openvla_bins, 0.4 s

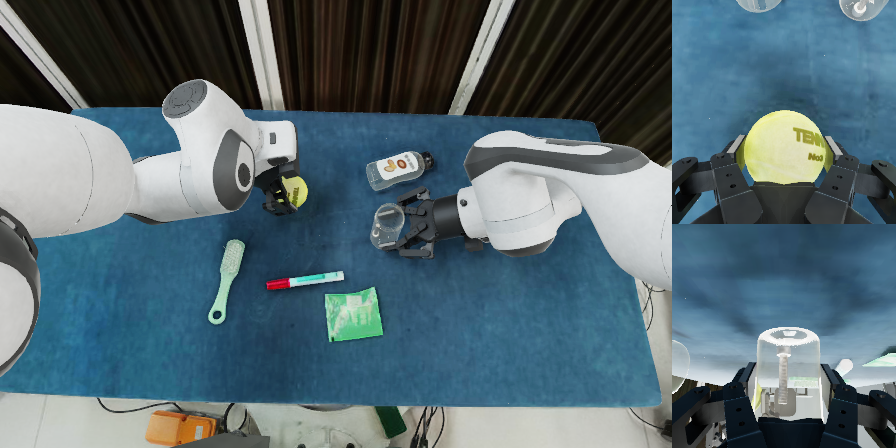R 98 13 889, -82 20 53, -1 93 -36, 52. L -91 -64 906, 34 31 89, 8 93 -36, 64. Camera 873, 1 -36 -93

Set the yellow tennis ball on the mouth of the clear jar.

128 128 128 128 128 128 36 167 119 62 128 128 128 71
